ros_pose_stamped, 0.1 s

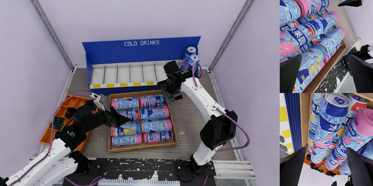R 356 -128 197, 30 11 -95, -88 -36 -32, 77. L 208 87 223, 60 -75 -30, -43 -61 66, 90. Camera -95 -21 892, 56 2 -83, 1 -100 -2
right_pose: {position: {x: 0.3557, y: -0.1281, z: 0.1969}, orientation: {x: -0.818, y: 0.552, z: -0.093, w: 0.131}}
right_gripper: {position: 0.0770}
left_pose: {position: {x: 0.2082, y: 0.0874, z: 0.2233}, orientation: {x: 0.804, y: -0.053, z: 0.400, w: 0.438}}
left_gripper: {position: 0.0904}

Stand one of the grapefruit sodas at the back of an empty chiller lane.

right_pose: {position: {x: 0.3631, y: -0.1032, z: 0.1811}, orientation: {x: -0.750, y: 0.655, z: -0.035, w: 0.086}}
right_gripper: {position: 0.0774}
